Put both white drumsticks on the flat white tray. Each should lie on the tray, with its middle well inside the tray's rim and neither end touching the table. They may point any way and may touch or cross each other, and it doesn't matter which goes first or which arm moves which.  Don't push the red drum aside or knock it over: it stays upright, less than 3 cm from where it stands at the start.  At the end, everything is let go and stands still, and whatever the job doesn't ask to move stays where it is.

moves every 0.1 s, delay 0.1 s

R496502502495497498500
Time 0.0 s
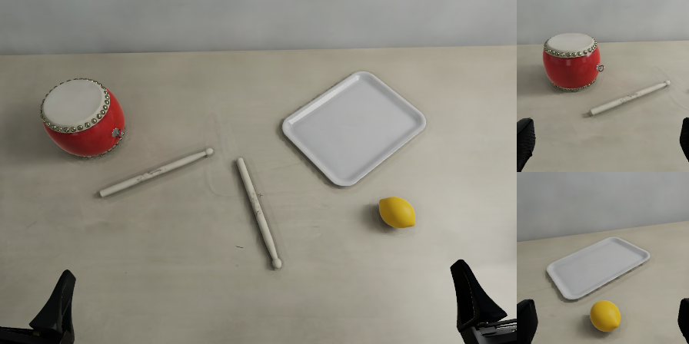C561 R573609278486521597598516510100 L431612276507529596600497493100

R491503504490494496500
R483505508483489492500
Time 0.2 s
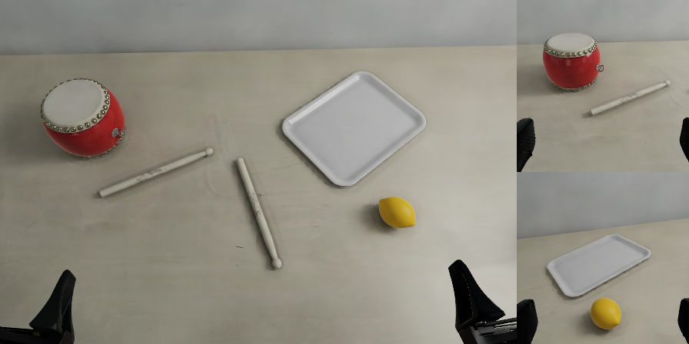C561 R572610278484527595598515512100 L431612276507529596600497493100

R477504511479486488500
R472506514478482485491
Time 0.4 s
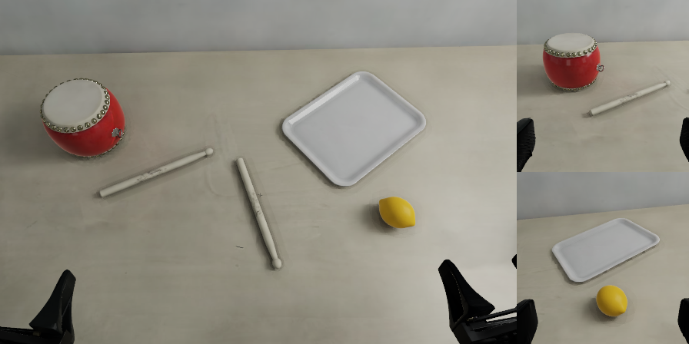C561 R568611280479539590598512518100 L431612276507529596600497493100

R469507516479480483491
R466509518481478482482
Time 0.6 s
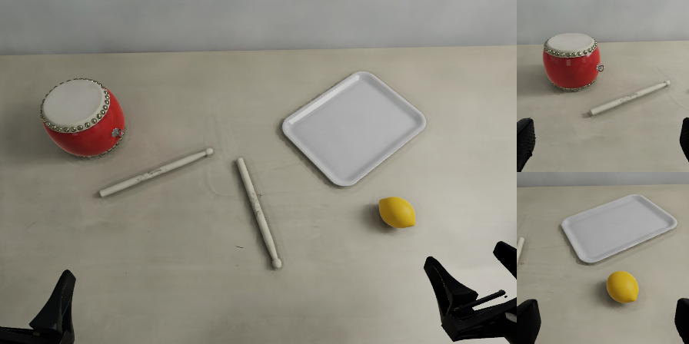C561 R563613282474553581596506527092 L431612276507529596600497493100

R463509519482477483486
R458510520483476484477
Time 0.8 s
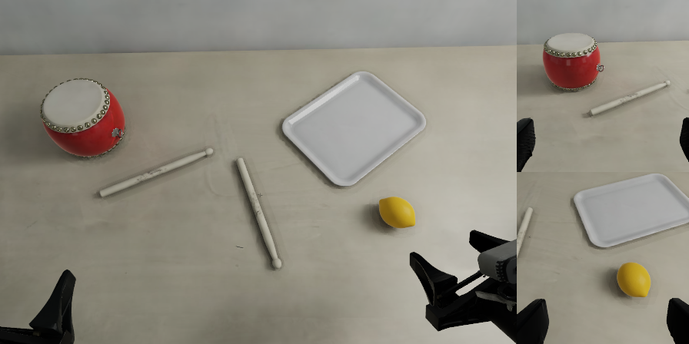C561 R558614285470564571592500539079 L431612276507529596600497493100

R455511521485475484483
R452512522487473484476
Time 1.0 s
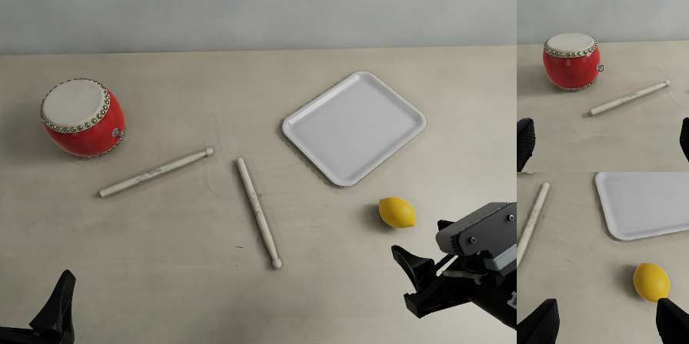C561 R550616289467573559585496552062 L431612276507529596600497493100

R449513524488472485483
R444513526491471486482
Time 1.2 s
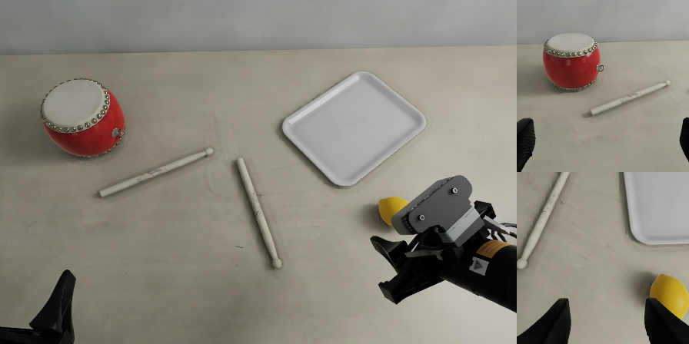C561 R542618293466581548576493565046 L431612276507529596600497493100

R441514527492470487489
R437514529495468489491
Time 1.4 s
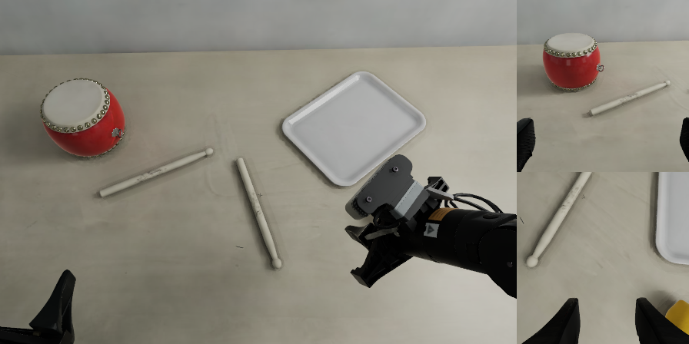C561 R532622298465586538563492577036 L431612276507529596600497493100

R435515530496467491500
R433516530499466493500
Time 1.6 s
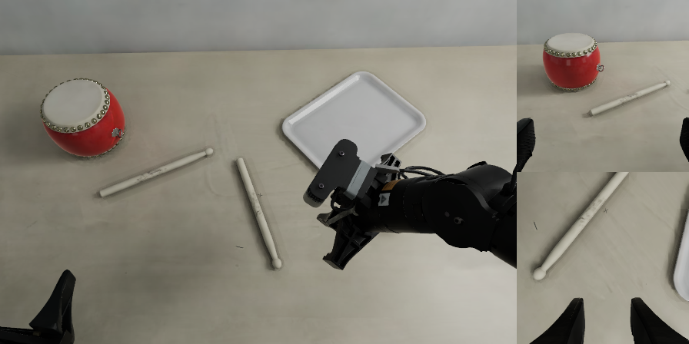C561 R522624304464589529547491588032 L431612276507529596600497493100

R431516530500466495500
R430517531503466497500
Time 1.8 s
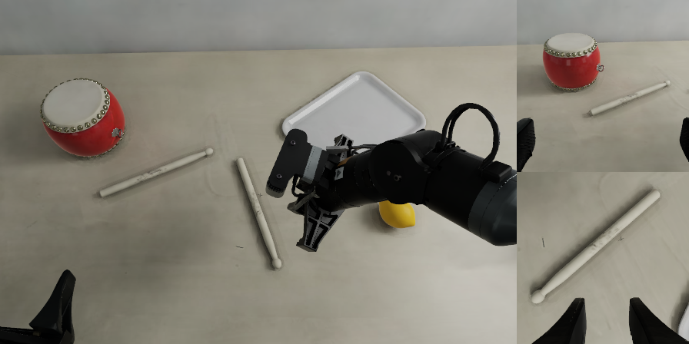C561 R510627310462590521529490595032 L431612276507529596600497493100

R429517531504466499500
R430517531506466501500
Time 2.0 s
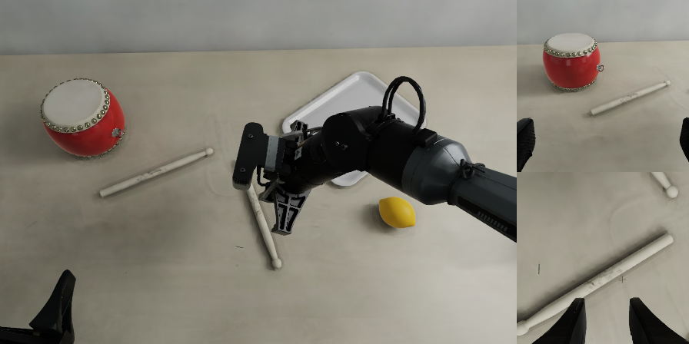C561 R498631316459590516510487599032 L431612276507529596600497493100

R430517530508466503500
R438516527509470504500
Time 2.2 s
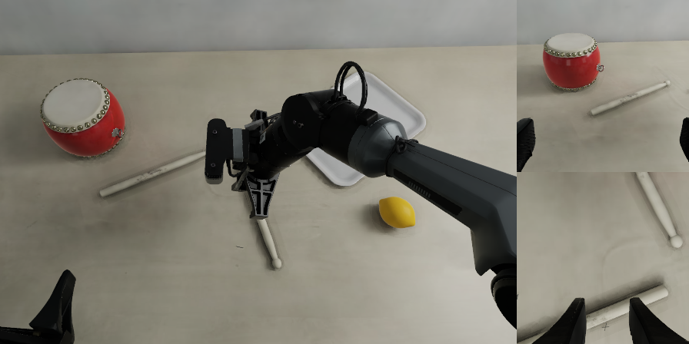C561 R486634322456589512492483598032 L431612276507529596600497493100

R445516524509473505500
R456514519508478505500
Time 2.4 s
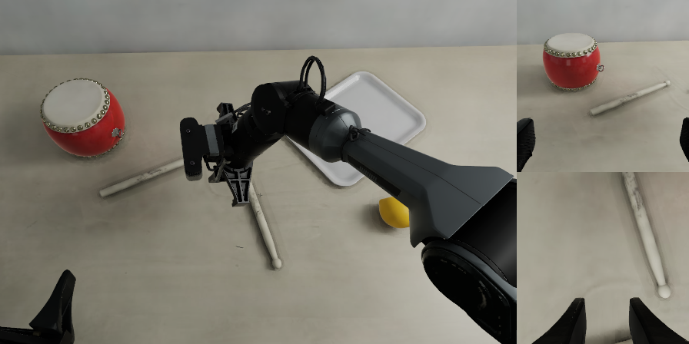C561 R476638327452587509477477595032 L431612276507529596600497493100

R464512515508481504500
R473509510506486504500
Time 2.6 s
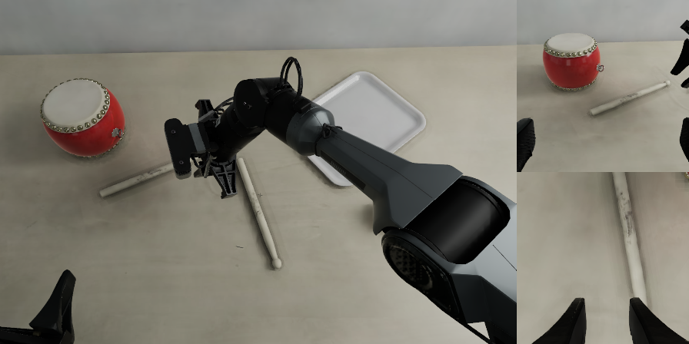C561 R470640331448585508468472591032 L431612276507529596600497493100

R478507507505489503500
R484504504503492503500
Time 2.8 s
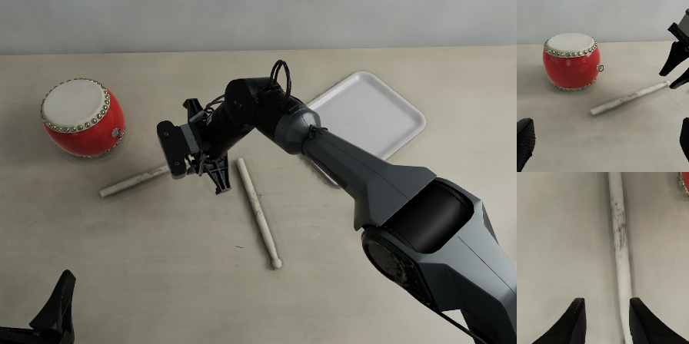C561 R467642333446584507463469587032 L431612276507529596600497493100

R488503502502494502500
R493500500501496502500
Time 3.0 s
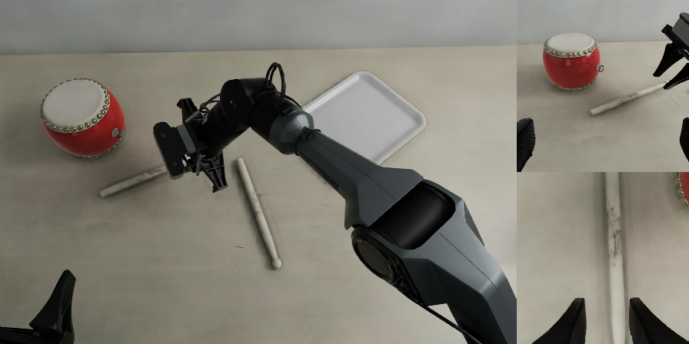C561 R465643334445583507460467586032 L431612276507529596600497493100

R496499498
R497497497
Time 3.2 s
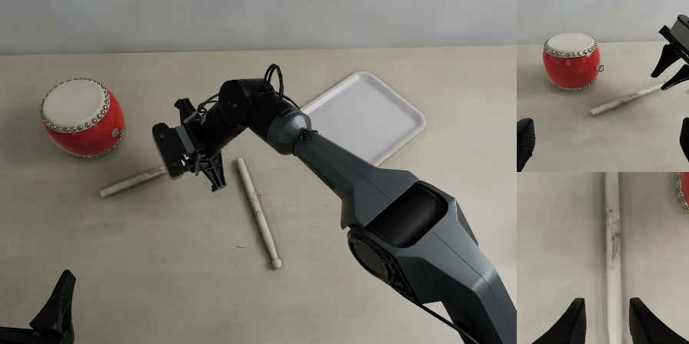C561 R464644334445583507459466585032 L431612276507529596600497493100

R497498498
R498498498
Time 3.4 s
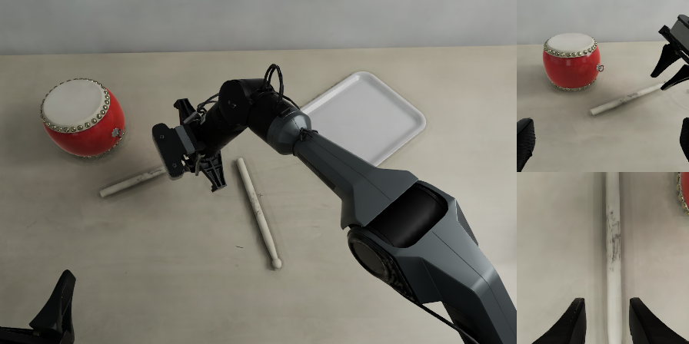C561 R464644334445583507459466585032 L431612276507529596600497493100

R498498498
R498498498
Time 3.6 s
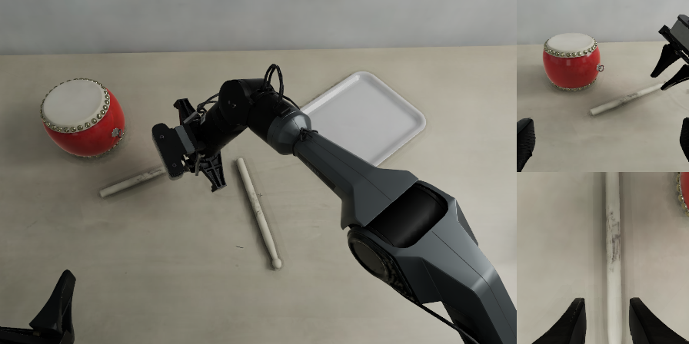C561 R464643334444583507459466585032 L431612276507529596600497493100

R499499499
R499499499
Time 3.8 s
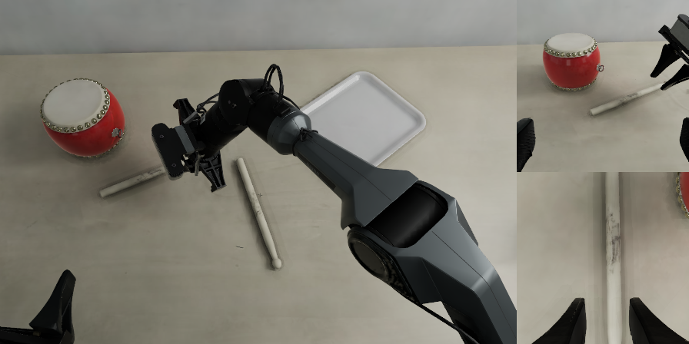C561 R464643334444583506459466585032 L431612276507529596600497493100

hold
R499501501
R498503503
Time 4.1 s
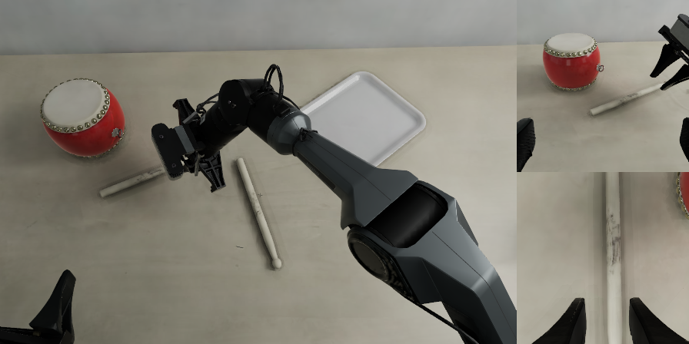C561 R464643333444583506459466585032 L431612276507529596600497493100

R498505505
R498507505500501499500
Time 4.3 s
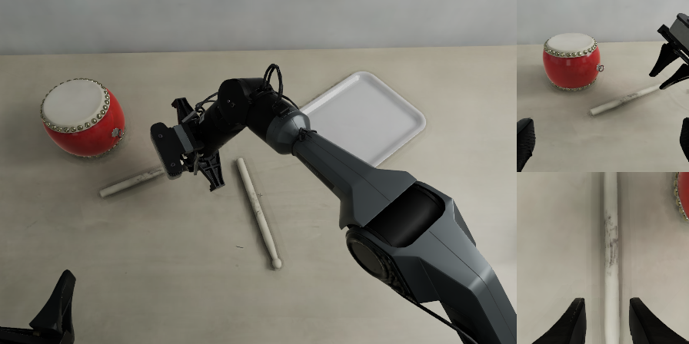C561 R463643334444582506459465584032 L431612276507529596600497493100

R499508506
R499508506
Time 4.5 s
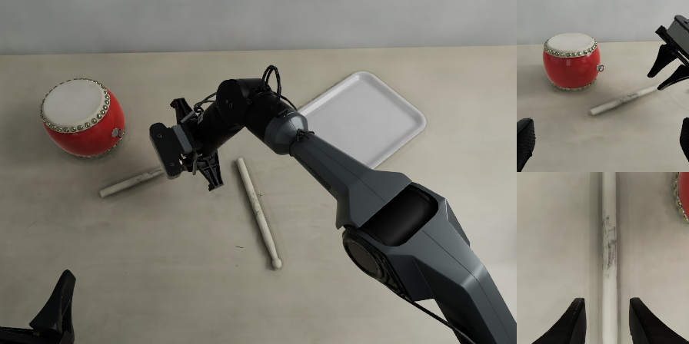C561 R462644335443582506459465584032 L431612276507529596600497493100

R501509505
R501510505
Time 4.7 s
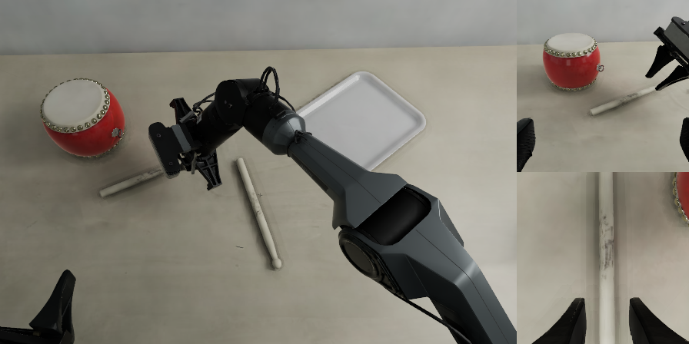C561 R462645335443582506459465584032 L431612276507529596600497493100

R502510505
R502510505
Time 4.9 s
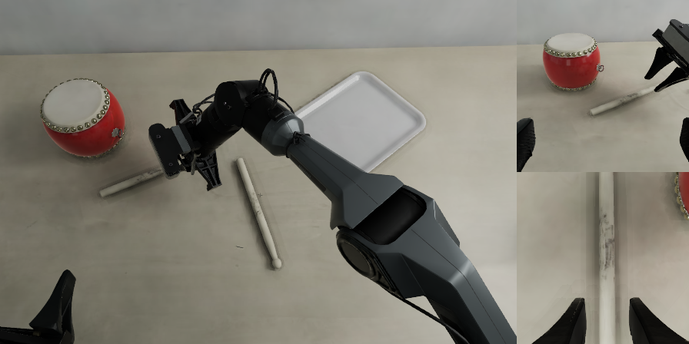C561 R461647336443582506459466584032 L431612276507529596600497493100

R502510505
R502509505
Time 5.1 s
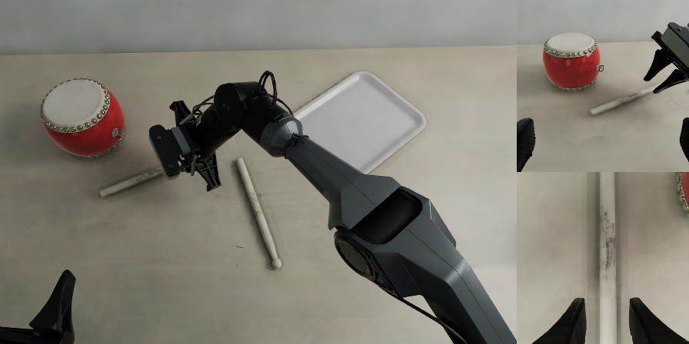C561 R461648336443582506459466584032 L431612276507529596600497493100

R503510506
R503510506
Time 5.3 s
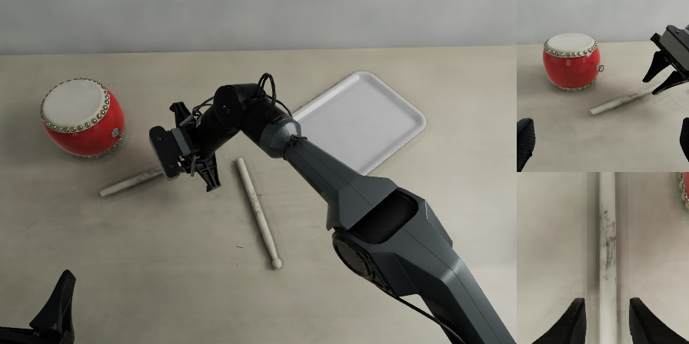C561 R461649336443582506459466584032 L431612276507529596600497493100

R503510506
R503510506
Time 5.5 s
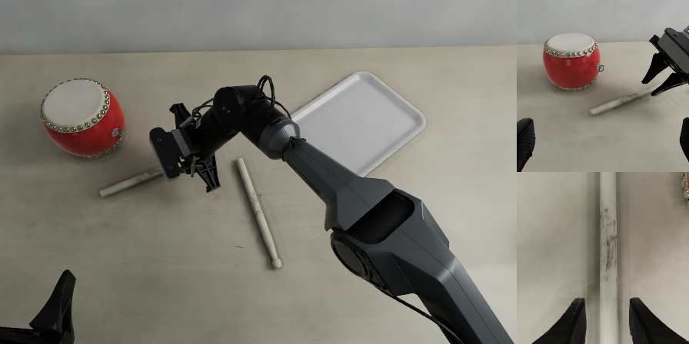C561 R460650336443582506459466584032 L431612276507529596600497493100

R503510506
R503508505
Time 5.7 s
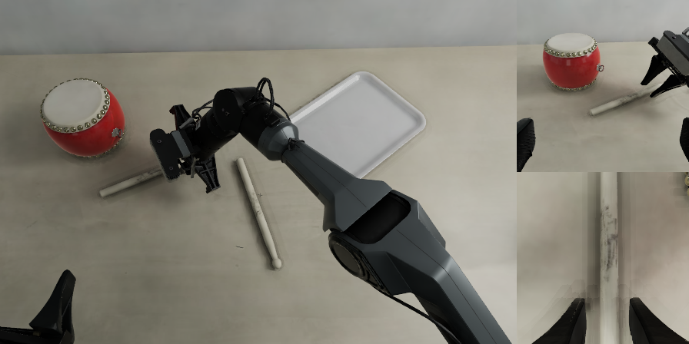C561 R460651337443582506459466584032 L431612276507529596600497493100

R503508505
R503509506
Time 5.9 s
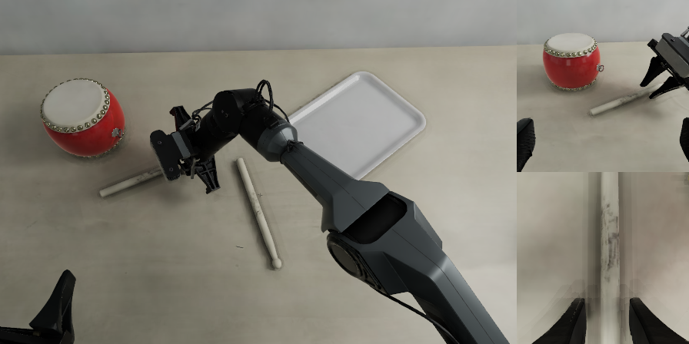C561 R460652337443582506458466584032 L431612276507529596600497493100

R503507506
R503509505
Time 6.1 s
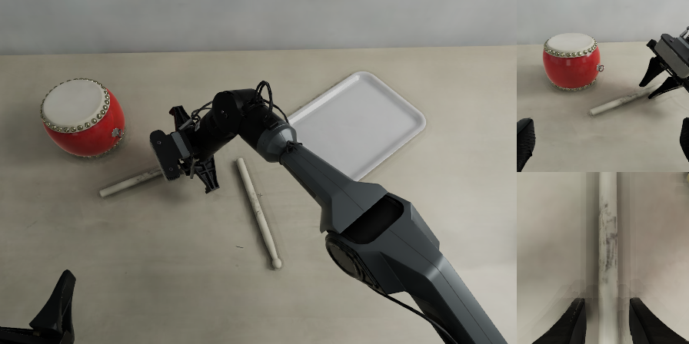C561 R459652337443582506459465584032 L431612276507529596600497493100

R504513505
R505512505499502498500
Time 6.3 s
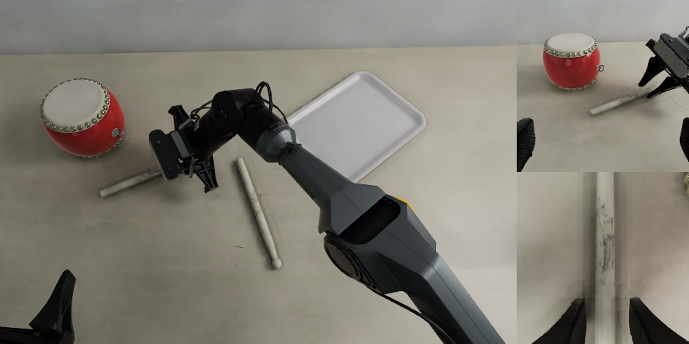C561 R459652338442581506459464584032 L431612276507529596600497493100

R500500500500500500500
R500500500
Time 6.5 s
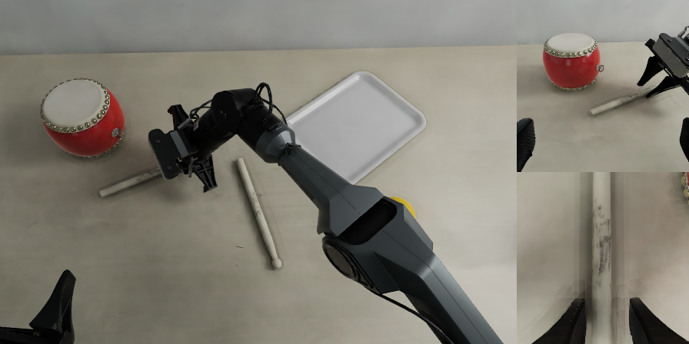C561 R459652338442581506459464584032 L431612276507529596600497493100

R501502501
R502501502
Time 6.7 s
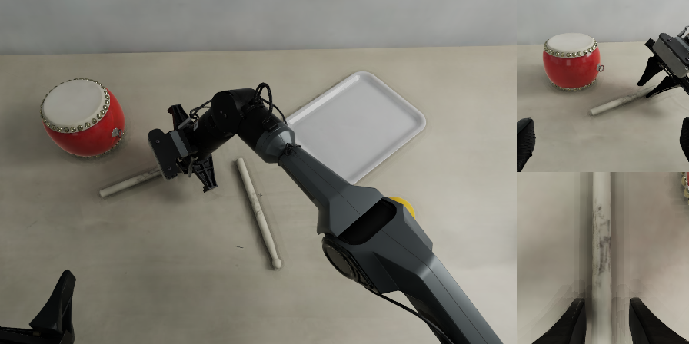C561 R458652338442581506459464584032 L431612276507529596600497493100

R503502502
R503502502
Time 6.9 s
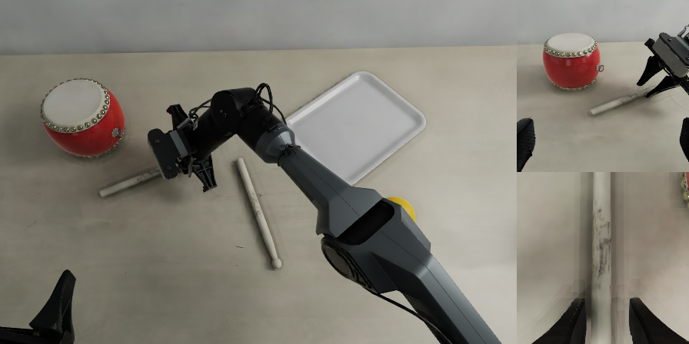C561 R458652338442581506458464584032 L431612276507529596600497493100

R503503503
R503504503500501499490
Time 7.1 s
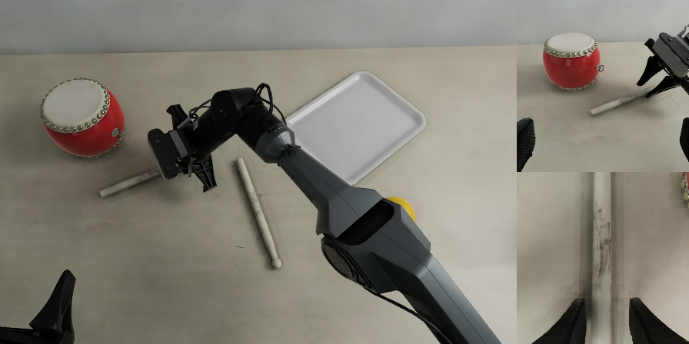C561 R458652338442581506459464584032 L431612276507529596600497493100

R502505503500501500490
R501505502500500500473
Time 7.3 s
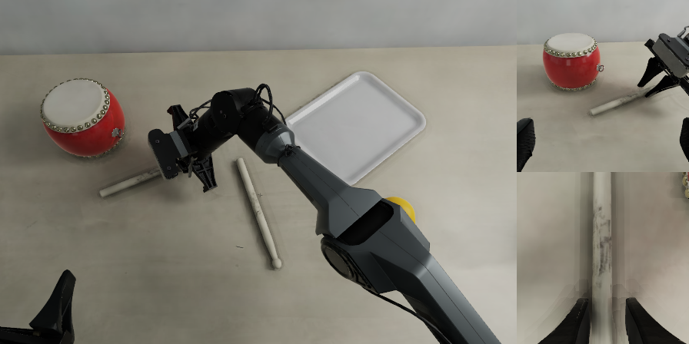C561 R458653338442581506459465584022 L431612276507529596600497493100

R500505502500500500477
R500504502500500500488
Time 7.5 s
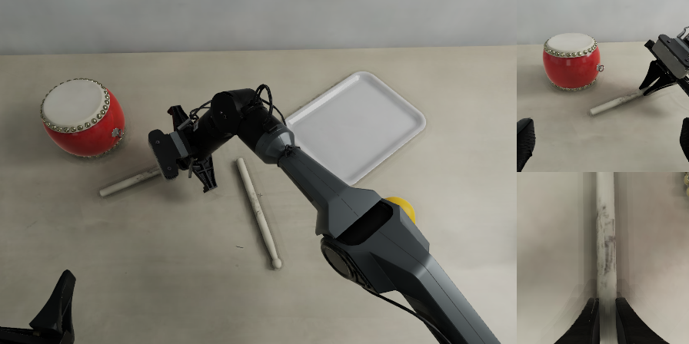C561 R458653338442581506459464584013 L431612276507529596600497493100

R501504501500500500488
R503495500499501499488
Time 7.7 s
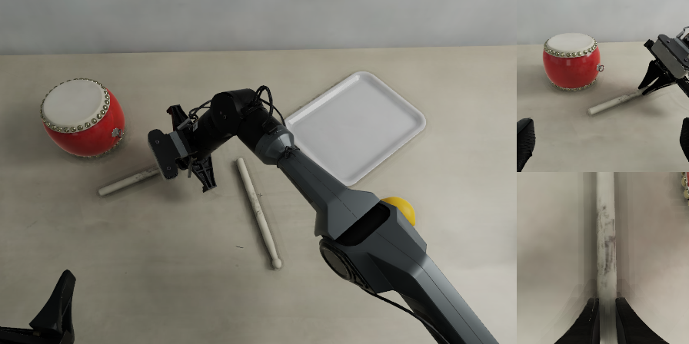C561 R458653338442581506459464584013 L431612276507529596600497493100

R505485499499502499490
R512476498496508497490
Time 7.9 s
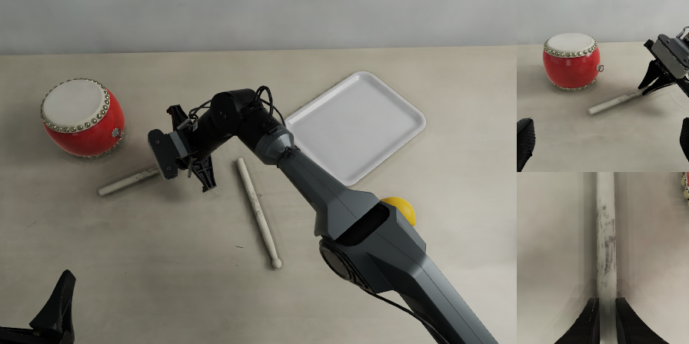C561 R459653338442582506459465584013 L431612276507529596600497493100

R518468498494514496490
R524467501492522495490
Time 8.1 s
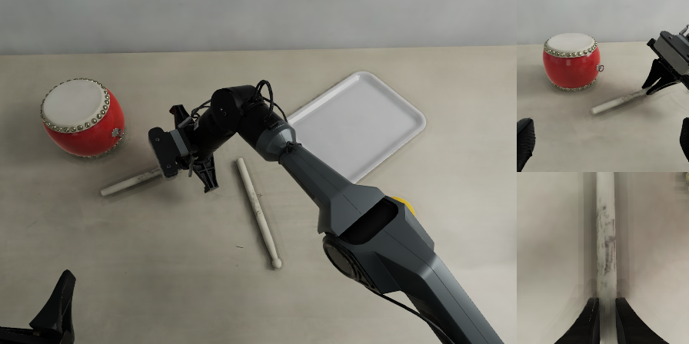C561 R462649336446584505463471588013 L431612276507529596600497493100

R529471503491527495490
R532479505490530495490
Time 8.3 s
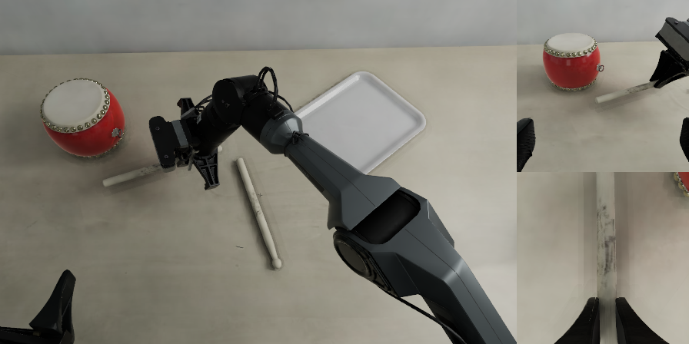C561 R466644336450586507474477594013 L431612276507529596600497493100

R535484507490531495490
R536487509491532495490
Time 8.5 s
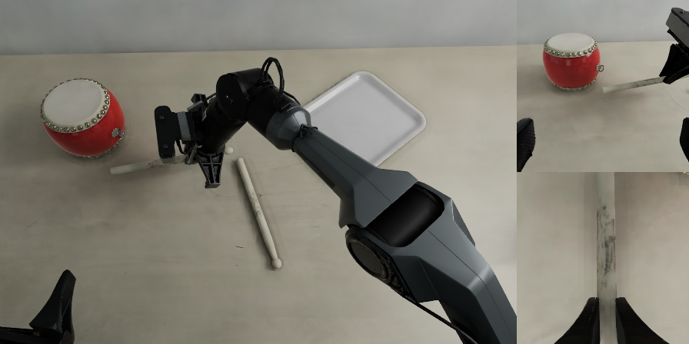C561 R471642336455589510490484598013 L431612276507529596600497493100

R537488510493533495490
R537489510494534496490
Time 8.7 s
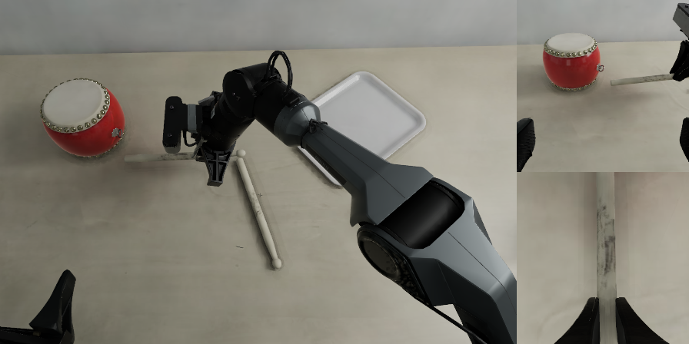C561 R478641336461591512507490599013 L431612276507529596600497493100

R536490510495534497490
R536490512496534498490
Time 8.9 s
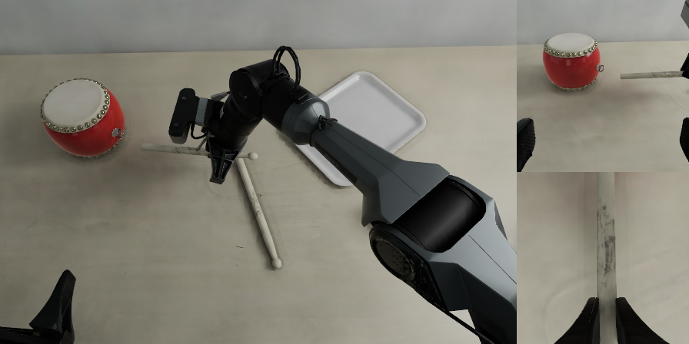C561 R484640337467593515526493596013 L431612276507529596600497493100

R537491512497534499490
R537491513498534499490
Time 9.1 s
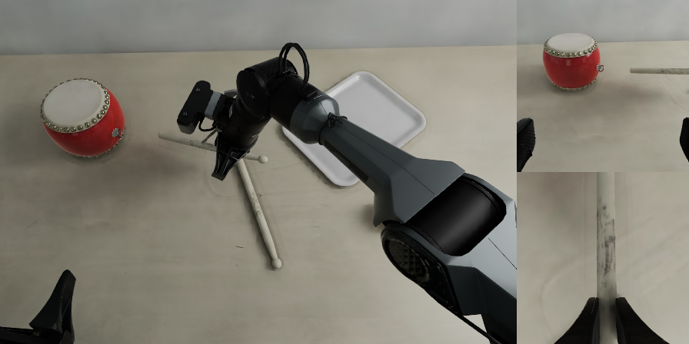C561 R489640338472594518544496590013 L431612276507529596600497493100

R537492513499534499490
R537492513501534500490
